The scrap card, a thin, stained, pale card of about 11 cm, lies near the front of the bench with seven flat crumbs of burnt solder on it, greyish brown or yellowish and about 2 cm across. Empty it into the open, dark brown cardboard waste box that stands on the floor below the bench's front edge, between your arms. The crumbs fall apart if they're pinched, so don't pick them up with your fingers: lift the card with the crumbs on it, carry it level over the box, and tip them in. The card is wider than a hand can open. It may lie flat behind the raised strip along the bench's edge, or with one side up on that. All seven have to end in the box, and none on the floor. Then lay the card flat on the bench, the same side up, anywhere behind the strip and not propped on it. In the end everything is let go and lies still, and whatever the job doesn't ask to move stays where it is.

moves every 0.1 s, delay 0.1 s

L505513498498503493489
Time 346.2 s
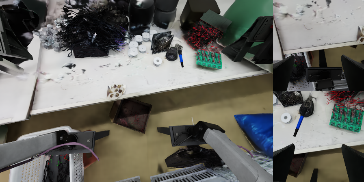C570 R585562310498553585600500503087 L408565302499588548600498505087

L510526495496505486489
L516534494495508480483
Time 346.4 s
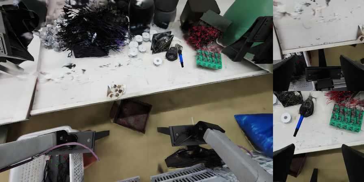C570 R585562310498553585600500503087 L408568302502589545600495505080

L519531493498510477489
L522528494500511476483
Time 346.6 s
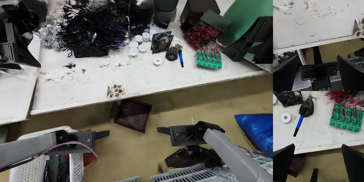C570 R585562310498553585600500503087 L410576300512591539599485503069

L523527494501511475488
L524526495501511475483
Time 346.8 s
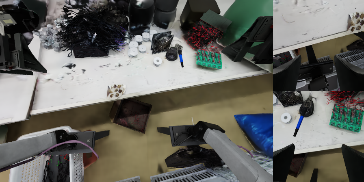C570 R585562310498553585600500503087 L412582299525591534596473501058

L523527496501511475489
L523528498501511475484
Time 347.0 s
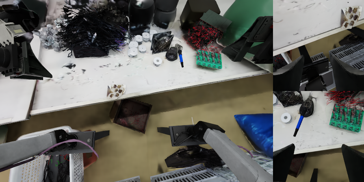C570 R585562310498553585600500503087 L415588297537588531592462498047

L522532499500511474489
L523533500500510474485
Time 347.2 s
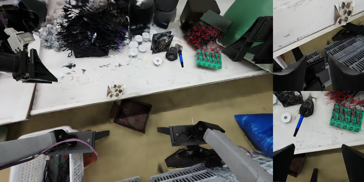C570 R585562310498553585600500503087 L418594295549583526587451496037

L523532500500509475491
L517519502502507481495
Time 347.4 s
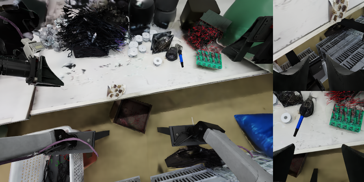C570 R585562310498553585600500503087 L422601294560578520580440494028

L517518503503506482493
L518522504503505481493
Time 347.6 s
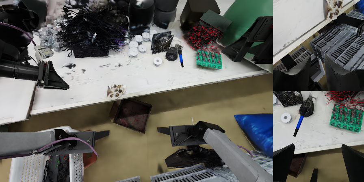C570 R585562310498553585600500503087 L425605293568572515574433493024

L517522503502504483500
L520524503501505483500
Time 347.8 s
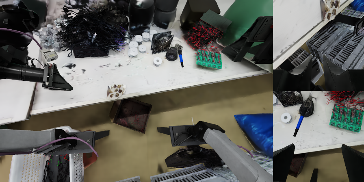C570 R585562310498553585600500503087 L427610293574567513568427493019

L523524505502505483500
L525527504501505482500
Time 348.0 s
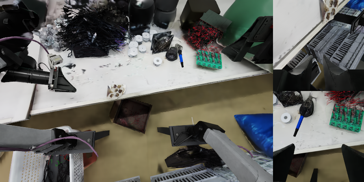C570 R585562310498553585600500503087 L429615293578561510562422493019

L520516503501503486500
L517511505503502488500
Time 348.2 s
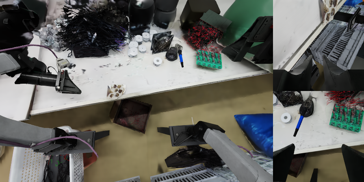C570 R585562310498553585600500503087 L431620293582557507557418493019

L516510507504502489500
L517512505502502489500
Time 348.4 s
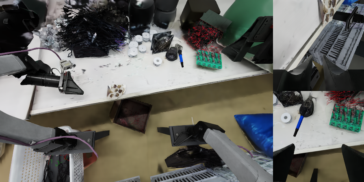C570 R585562310498553585600500503087 L434623293585552506552415492019

L515511504501502490500
L512507504502501491500
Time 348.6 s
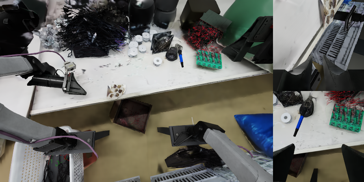C570 R585562310498553585600500503087 L436626293587549504549413493019

L511506505503501493500
L510505505503500493500
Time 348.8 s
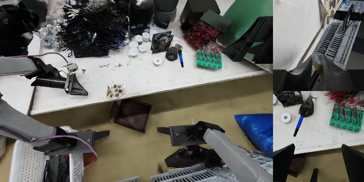C570 R585562310498553585600500503087 L437628293589546503546412493019

L510504504502500493500
L509504504502500493500
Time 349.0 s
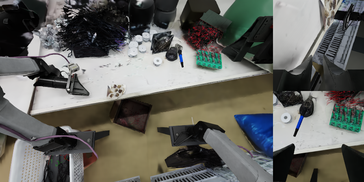C570 R585562310498553585600500503087 L438629293590544502544411492019

L509504504502500494500
L508502504503500495500
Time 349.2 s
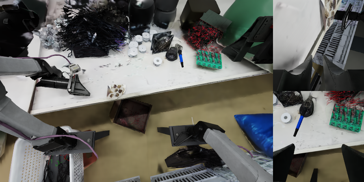C570 R585562310498553585600500503087 L439630293590543502543410493019

L507500504503500496500
L505499503502500496500
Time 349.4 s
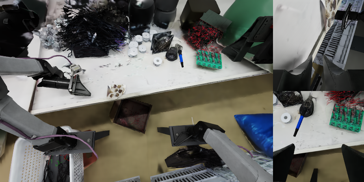C570 R585562310498553585600500503087 L439631293591542502542410492019

L505498503502500496500
L504498503502499497500
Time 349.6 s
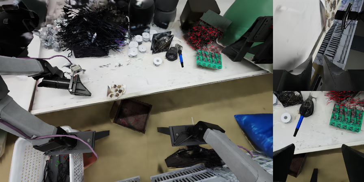C570 R585562310498553585600500503087 L440631293591542501542409492019

L504497504502499497500
L503497503502499497500
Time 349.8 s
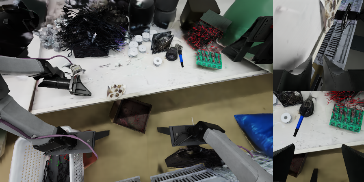C570 R585562310498553585600500503087 L440631293591541502541409492019

L502498502
hold
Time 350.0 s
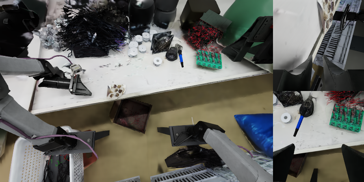C570 R585562310498553585600500503087 L440630294592540502540409491019

hold
hold
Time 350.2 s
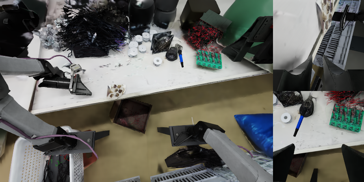C570 R585562310498553585600500503087 L441630294592539503539408490019

hold
L510506498496499498500
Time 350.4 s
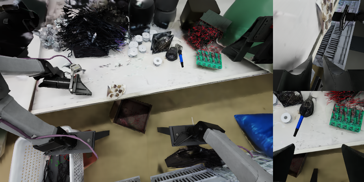C570 R585562310498553585600500503087 L441630294592539503539408490019

L520511496492497496500
L519508495491497496500
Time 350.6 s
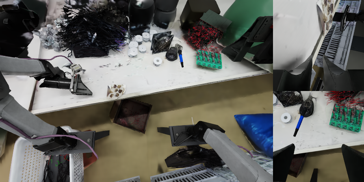C570 R585562310498553585600500503087 L442632294592538503538408489019

L519503496489496496500
L517503501491496497500
